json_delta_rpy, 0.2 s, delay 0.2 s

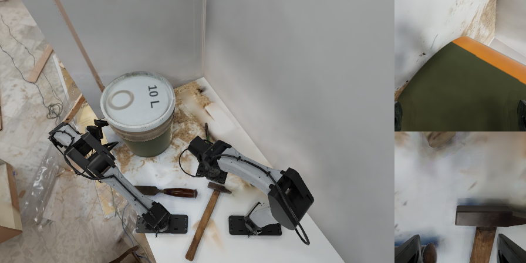R 169 -9 86, 8 0 -100, -29 -96 -3, 64. L 369 426 69, 60 -67 -44, 61 4 79, 98. Camera -156 42 982, 51 1 -86, 2 -100 0

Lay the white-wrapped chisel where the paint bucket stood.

{"right": {"position": {"x": 39.0, "y": 0.4, "z": 9.5}, "rotation": {"roll": -0.1, "pitch": -2.2, "yaw": 5.1}}}
